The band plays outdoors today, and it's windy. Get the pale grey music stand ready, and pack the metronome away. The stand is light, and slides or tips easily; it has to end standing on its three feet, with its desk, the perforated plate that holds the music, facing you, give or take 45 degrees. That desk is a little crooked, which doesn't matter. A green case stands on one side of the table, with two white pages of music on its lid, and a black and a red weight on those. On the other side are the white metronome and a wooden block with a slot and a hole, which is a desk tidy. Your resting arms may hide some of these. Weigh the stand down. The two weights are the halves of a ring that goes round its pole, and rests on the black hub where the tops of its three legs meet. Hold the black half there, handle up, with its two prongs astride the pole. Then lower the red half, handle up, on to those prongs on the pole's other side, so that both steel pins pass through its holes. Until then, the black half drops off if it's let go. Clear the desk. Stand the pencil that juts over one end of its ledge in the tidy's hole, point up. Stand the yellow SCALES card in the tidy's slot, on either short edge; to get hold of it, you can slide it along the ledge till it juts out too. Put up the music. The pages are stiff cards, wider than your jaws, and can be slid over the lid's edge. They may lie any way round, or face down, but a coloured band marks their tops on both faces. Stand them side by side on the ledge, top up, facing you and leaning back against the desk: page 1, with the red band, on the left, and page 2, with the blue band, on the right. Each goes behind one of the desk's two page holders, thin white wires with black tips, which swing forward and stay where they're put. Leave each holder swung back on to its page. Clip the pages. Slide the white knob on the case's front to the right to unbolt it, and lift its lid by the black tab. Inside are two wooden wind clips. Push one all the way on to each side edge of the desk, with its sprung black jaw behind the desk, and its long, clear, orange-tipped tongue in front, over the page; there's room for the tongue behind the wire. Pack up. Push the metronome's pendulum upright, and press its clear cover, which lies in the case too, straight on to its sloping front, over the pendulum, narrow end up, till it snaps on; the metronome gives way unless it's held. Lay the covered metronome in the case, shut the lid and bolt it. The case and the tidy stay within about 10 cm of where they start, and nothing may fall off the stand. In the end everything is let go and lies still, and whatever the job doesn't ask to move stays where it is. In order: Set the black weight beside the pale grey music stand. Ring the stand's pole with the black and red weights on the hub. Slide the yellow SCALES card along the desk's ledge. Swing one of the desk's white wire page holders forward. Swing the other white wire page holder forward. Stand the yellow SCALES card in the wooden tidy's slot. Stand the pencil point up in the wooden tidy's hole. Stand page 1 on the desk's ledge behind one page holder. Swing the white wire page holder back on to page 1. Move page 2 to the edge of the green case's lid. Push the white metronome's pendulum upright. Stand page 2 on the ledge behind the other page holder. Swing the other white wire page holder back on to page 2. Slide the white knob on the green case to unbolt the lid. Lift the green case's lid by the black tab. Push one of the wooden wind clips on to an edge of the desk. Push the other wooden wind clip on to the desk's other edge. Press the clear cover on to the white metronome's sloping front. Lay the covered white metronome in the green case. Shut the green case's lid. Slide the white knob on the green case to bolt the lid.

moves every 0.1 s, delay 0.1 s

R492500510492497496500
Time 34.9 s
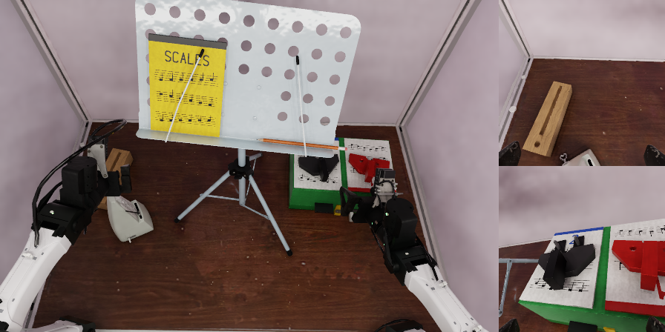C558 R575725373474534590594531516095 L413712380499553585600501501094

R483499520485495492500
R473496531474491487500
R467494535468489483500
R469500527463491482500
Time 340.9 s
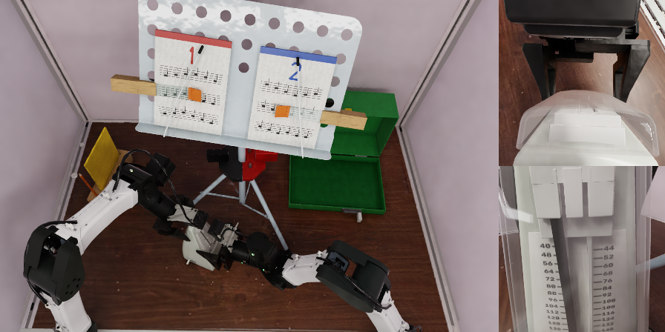C558 R471754347408517535536503593075 L465744350561576478465500406059

R495500501503499500490 L502500499
R495500500503499500490 L503500499
R495500501503499500490 L503500499500500500536
R495500501503499500490 L503500499500500500536
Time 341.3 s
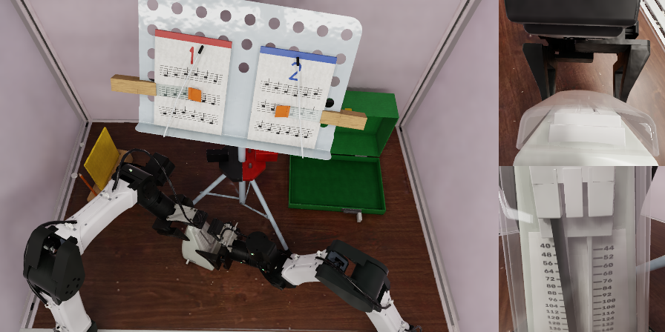C558 R470754347408516535536503593075 L465744350561576478466500406060

R496500502503499500490 L502500499500500500533
R497500501
R497500501 L498501502503500502500
R497500500 L497502503503500503500
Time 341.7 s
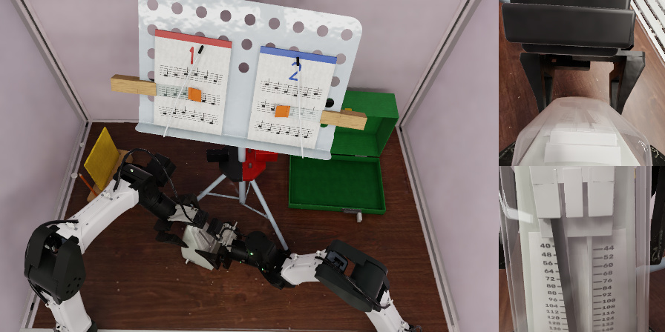C558 R470754348408516535536503593075 L466744349563574476466498406093

R497500500 L497502503503500503500
R497500500 L497502503503500503500
R497500500 L497502503504500503500
R497500501 L497502504504500503500
R498500500 L497502504504500503500
L490494506504500503500
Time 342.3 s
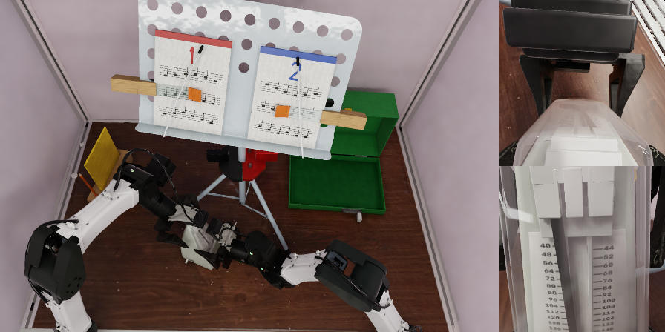C558 R469754348408516535536502593075 L467744349563574475466498406093

L483485508504500503500
L472472512504500503500
L465461516506500503500
R499494500 L463462515505501503500
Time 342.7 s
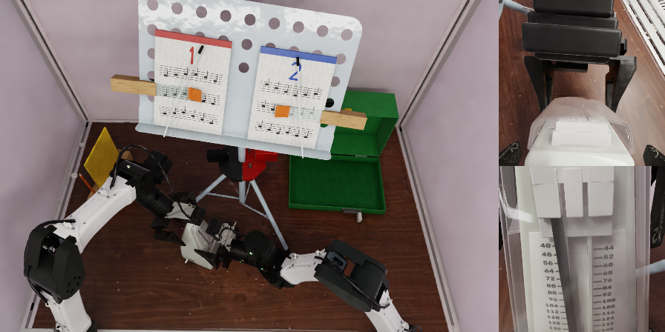C558 R469754348408516535536502593075 L464739350563573475467497406093

R499486500 L465468509504502504500
R501475497499501500490 L475483501502504504500
R503465495497503500490 L483494497502504505500
R515458482485512500490 L489499497502503504500
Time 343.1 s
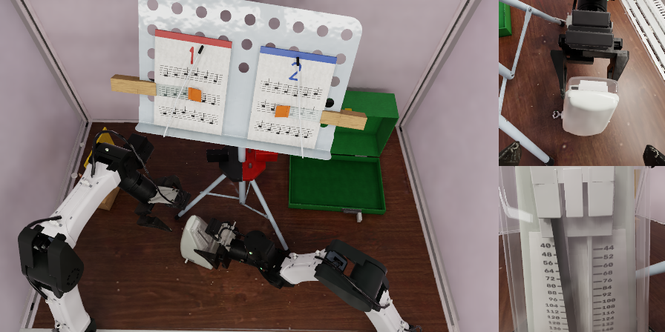C558 R469754348408517535536501593075 L456729354564573477468498405093

R526452469475520500490 L492500500504503504500
R545448457465531504490 L493500503505502503500
R557445454460539508490 L493500504505502503500
R570442467459547514490 L493500504506502503500
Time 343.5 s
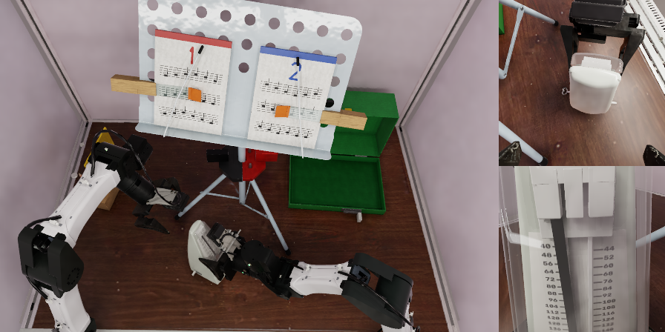C558 R478749334419539544554517582075 L456729353563573475467496406093

R579440483461555518490 L493500504506502503500
R586439502462560523490 L493500505506502503500
R590441513462563525490 L493500505506502503500
R588441525463564527490 L493500505505501503500
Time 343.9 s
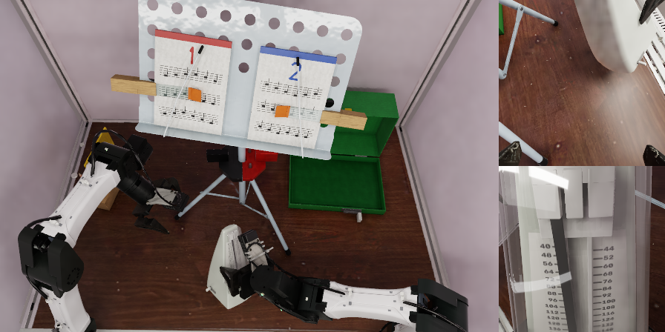C558 R496738326437551559578541548075 L456729353563573475466496406093

R583435531464563530490 L493500505505501503500
R584439539464563532490 L493500505505501503500
R589449544463563531490 L493500505505501503500
R592469542461558528490 L493500505505501503500
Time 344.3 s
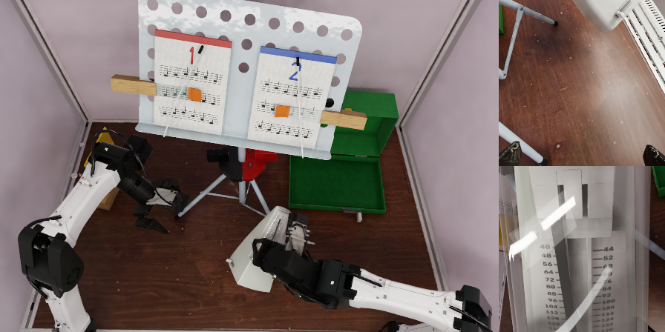C558 R517725336463565567578561485075 L456729353563573475466496406093

R588484535460552527490 L493500505505501503500
R580498531460545527490 L493500505505501503500
R571504529462539527490 L494500504505501503500
R556508535465532527490 L495500503504501503500
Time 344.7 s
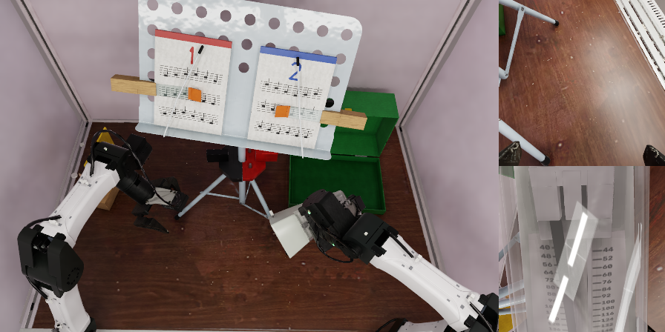C558 R546723352483582555542556428075 L455729353563574475466498406093

R544510542469527526490 L496501502503501503500
R531509550474522525490 L496500502503500503500
R523505556478519523490 L496501501503500503500
R517504559482517521490 L496501501502500503500
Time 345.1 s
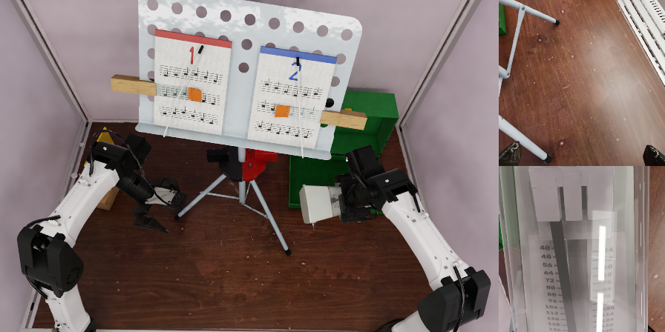C558 R567732372482594530504531405075 L455729354563574476465499406093

R514505559484515519490 L496501501502500503500
R512509549485514516490 L497501501502500503500
R511512539484514514490 L497501501502500503500
R509511524485513512490 L497500501502500503500
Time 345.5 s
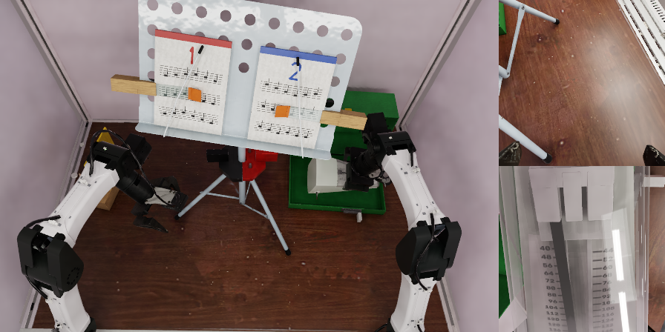C558 R574739392476595521490519402075 L455729354563574476465499406093

R506509515486512511490 L497500501502500502500
R505504505488511510490 L497500501502500502500
R503501500489511510490 L497501501502500502500
R501496497491510510490 L497501501502500502500
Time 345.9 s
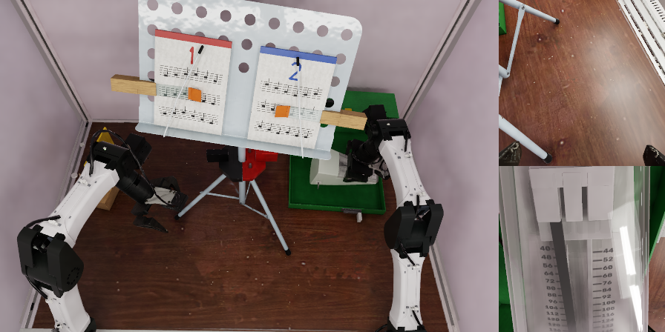C558 R578749402474596514482509402075 L455729354562574476465499406093

R500494495491510509490 L497501501502500502500
R498488493493508509490 L497500501502500502500
R496484490495507508490 L497501501502500502500
R495481486495507508490 L497500501502500502500
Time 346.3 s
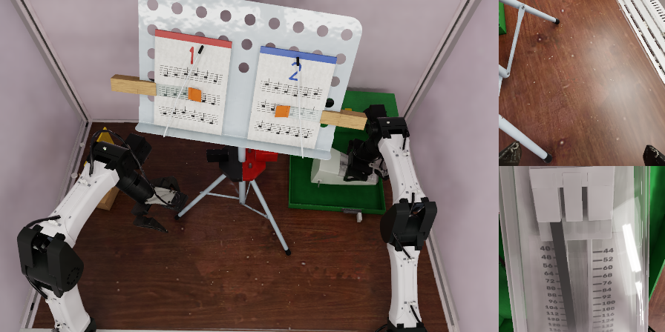C558 R580753405473596511479505402075 L455729354562574476465499406093

R495480486496506508490 L497500501502500502500
R495480486496506508490 L497500501502500502500
R495480487496506508490 L497500501502500502500
R495479487497506507490 L497500501
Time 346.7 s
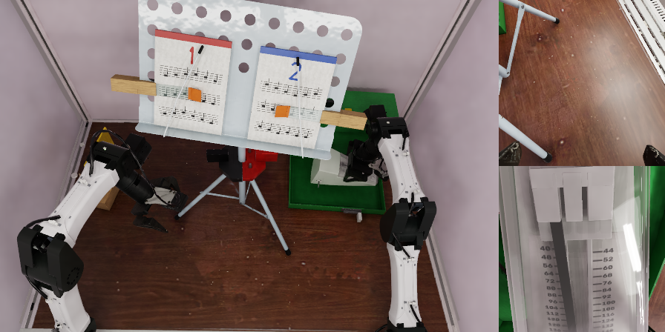C558 R580754405473596510478504402075 L455729354562575476465499406093

R495478488497506507490 L498500501
R495478488497506507490
R495478488497506507490
R495477488497506507490
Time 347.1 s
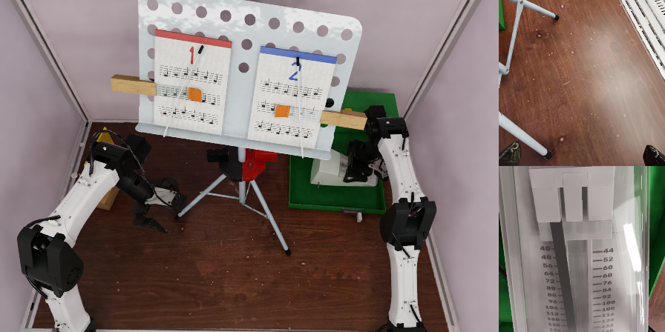C558 R580754405473596509478503402075 L454730354561576477465499406093

R495477489497506507490 L500498500
R496477489498506507490 L500498500
R495477490498506507490 L500498500
R495480489497506507490 L500498500
R495480489497506507490 L500498500
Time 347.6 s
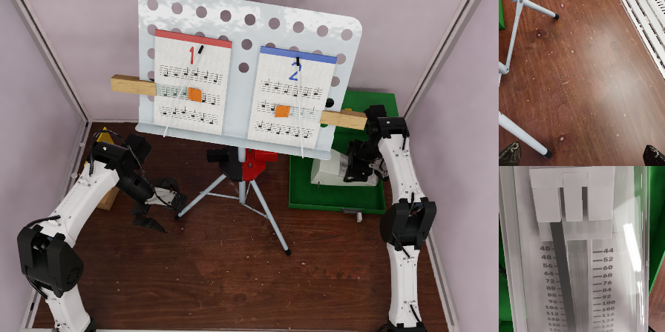C558 R580753404473596509478503402075 L454730354561576477465499406093

R495480489497506507490 L500498500
R495480489497506507490 L500498500
R495480489497506507490 L500498500
R495480489497506507490 L500498500
R496480490498505507490
R497481492499504505490
R498482495501502504490
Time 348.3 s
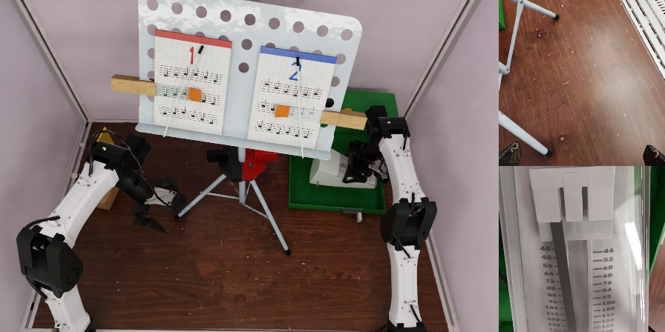C558 R579753403469595507475499403075 L454730354561576477465499406093

R498482496502501502490
R498482497503501502490
R498482497503501502490
R499483497503500502490
